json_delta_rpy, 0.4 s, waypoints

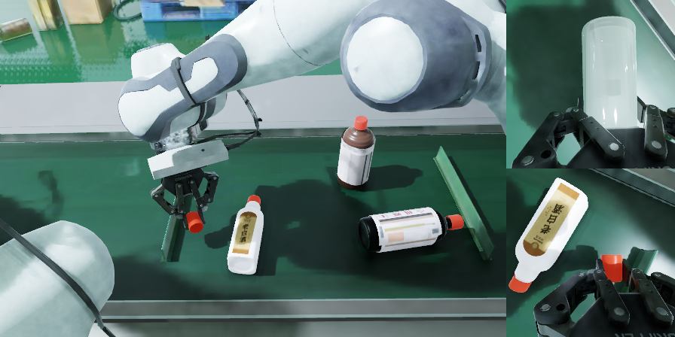R 387 198 67, -30 -14 -94, -41 91 0, 28. L 387 771 74, -16 -23 -96, -81 59 -1, 66. Camera -186 38 702, 75 4 -66, 3 -100 -4

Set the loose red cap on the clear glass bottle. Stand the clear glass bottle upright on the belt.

{"right": {"position": {"x": -6.7, "y": -7.3, "z": 9.1}, "rotation": {"roll": -0.5, "pitch": 0.9, "yaw": 0.3}, "grip": 0.00}, "left": {"position": {"x": -4.7, "y": -2.4, "z": 9.5}, "rotation": {"roll": -0.2, "pitch": 0.6, "yaw": -0.2}, "grip": 0.29}}
